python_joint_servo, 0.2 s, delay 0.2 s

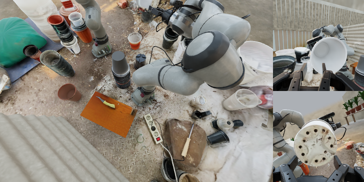R joints 79 -45 -54 -155 80 134 -107, 328 17 424, -5 100 0, 91 5 -41, 87. L joints -35 -12 54 -134 -66 74 125, 398 208 453, -16 -99 0, -99 16 3, 40. Camera -281 -524 863, 23 28 -93, 76 -64 0
right.servo_j([1.373, -0.786, -0.938, -2.701, 1.401, 2.340, -1.868])
right.gripper.move(0.087)
left.servo_j([-0.615, -0.211, 0.943, -2.333, -1.145, 1.297, 2.184])
left.gripper.move(0.040)

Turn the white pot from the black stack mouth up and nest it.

right.servo_j([1.369, -0.783, -0.933, -2.700, 1.405, 2.341, -1.867])
right.gripper.move(0.073)
left.servo_j([-0.644, -0.239, 0.886, -2.367, -1.189, 1.377, 2.173])
